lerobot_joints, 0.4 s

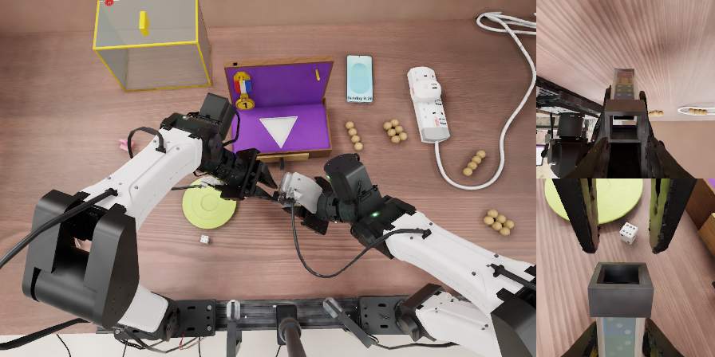R joints 33 81 30 0 -26 -29, 229 -13 76, 23 66 -71, 94 -34 -1, 22. L joints -21 101 63 -51 48 -93, 247 30 119, -24 -70 -68, 95 -31 -2, 23. Camera 63 33 785, 30 0 -95, -1 -100 -1
{"right_j1.pos": 33.3, "right_j2.pos": 81.3, "right_j3.pos": 30.0, "right_j4.pos": -0.5, "right_j5.pos": -25.7, "right_j6.pos": -29.0, "right_grip.pos": 23, "left_j1.pos": -21.2, "left_j2.pos": 101.1, "left_j3.pos": 63.4, "left_j4.pos": -51.4, "left_j5.pos": 47.5, "left_j6.pos": -93.0, "left_grip.pos": 24}

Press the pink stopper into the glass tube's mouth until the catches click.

{"right_j1.pos": 33.3, "right_j2.pos": 81.3, "right_j3.pos": 30.0, "right_j4.pos": -0.5, "right_j5.pos": -25.7, "right_j6.pos": -29.0, "right_grip.pos": 12, "left_j1.pos": -11.3, "left_j2.pos": 111.0, "left_j3.pos": 80.0, "left_j4.pos": -74.3, "left_j5.pos": 39.3, "left_j6.pos": -64.7, "left_grip.pos": 25}
